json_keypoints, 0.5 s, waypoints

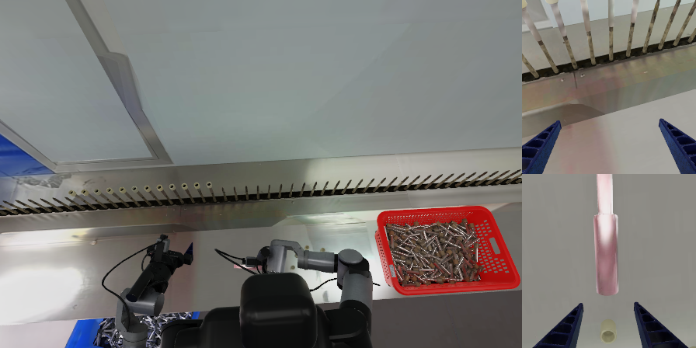R 273 -28 56, 3 21 -98, 99 -11 1, 52. L 347 313 311, 80 -22 -55, -26 -97 0, 103. Camera 66 11 1425, 45 -3 -89, -6 -100 0
{"right": {"points": [269.7, -52.9, 173.4, 237.5, -24.0, 55.8, 309.0, -32.0, 56.3]}, "left": {"points": [250.8, 338.9, 377.2, 331.0, 253.0, 311.0, 363.3, 372.1, 310.6]}}

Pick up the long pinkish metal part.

{"right": {"points": [268.8, -46.5, 135.5, 256.6, -20.4, 18.0, 286.7, -23.5, 18.1]}}
